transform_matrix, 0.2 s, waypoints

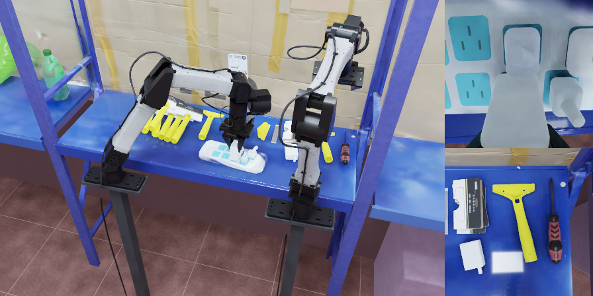R 277 -354 304, 48 -1 -88, -1 -100 0, 98. L 173 -65 77, -2 4 -100, -14 -99 -3, 30. Camera -869 -285 979, 74 19 -65, 24 -97 0
right matrix: 0.875 -0.011 0.484 0.277 -0.009 -1.000 -0.007 -0.354 0.484 0.002 -0.875 0.304; gripper: 0.098
left matrix: 0.990 -0.139 -0.023 0.173 -0.138 -0.990 0.036 -0.065 -0.028 -0.033 -0.999 0.077; gripper: 0.030

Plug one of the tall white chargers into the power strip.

right matrix: 0.875 -0.011 0.484 0.277 -0.009 -1.000 -0.007 -0.354 0.484 0.001 -0.875 0.304
left matrix: 0.988 -0.144 -0.059 0.167 -0.136 -0.984 0.115 -0.055 -0.074 -0.105 -0.992 0.044; gripper: 0.016
